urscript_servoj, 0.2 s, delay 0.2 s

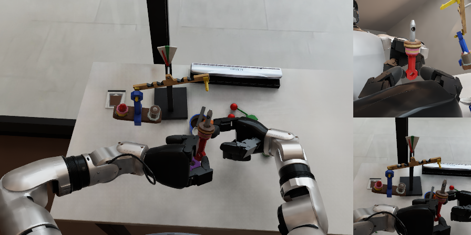R joints -36 -28 13 45 28 19 59, 292 -86 108, -40 84 37, 80 51 -31, 31, tips -14 58 126, -14 97 123, -48 37 56. L joints -58 46 -81 -5 88 7 49, 259 -42 107, 53 -52 -67, -60 -79 13, 24, tips 22 70 121, 25 102 127, 51 42 48. Camera 0 -6 709, 50 1 -86, 1 -100 -1
servoj([-0.6351, -0.4875, 0.2307, 0.7771, 0.4919, 0.3403, 1.0323]) # right
rq_move(173) # right
set_thumb([-0.014, 0.058, 0.126]) # right
set_index([-0.014, 0.097, 0.123]) # right
set_middle([-0.048, 0.037, 0.056]) # right
servoj([-1.0064, 0.8073, -1.4194, -0.0804, 1.5441, 0.1261, 0.8573]) # left
rq_move(190) # left
set_thumb([0.022, 0.070, 0.121]) # left
set_index([0.025, 0.102, 0.127]) # left
set_middle([0.051, 0.042, 0.048]) # left

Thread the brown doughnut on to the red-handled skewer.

servoj([-0.6474, -0.4862, 0.2343, 0.7762, 0.4897, 0.3411, 1.0343]) # right
rq_move(155) # right
set_index([-0.014, 0.096, 0.123]) # right
servoj([-1.0040, 0.8091, -1.4173, -0.0776, 1.5394, 0.1293, 0.8555]) # left
rq_move(255) # left
